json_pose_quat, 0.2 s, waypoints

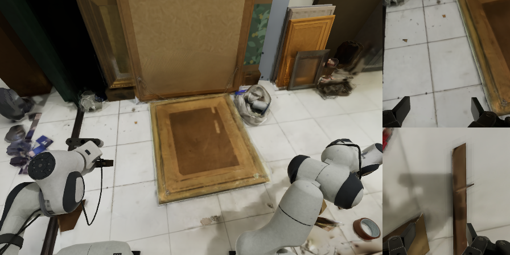R 395 -877 106, -1 -1 -100, -4 -100 1, 76. L 349 370 412, 48 2 -87, 0 -100 -2, 88. Camera -44 -19 1165, 62 -1 -79, 0 -100 1
{"right": {"position": [0.395, -0.877, 0.106], "rotation": [0.007, 1.000, -0.018, -0.004], "gripper": 0.076}, "left": {"position": [0.349, 0.370, 0.412], "rotation": [0.012, -0.968, 0.001, -0.250], "gripper": 0.088}}

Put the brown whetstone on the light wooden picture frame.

{"right": {"position": [0.403, -0.889, 0.098], "rotation": [-0.002, 1.000, -0.015, 0.000], "gripper": 0.075}}
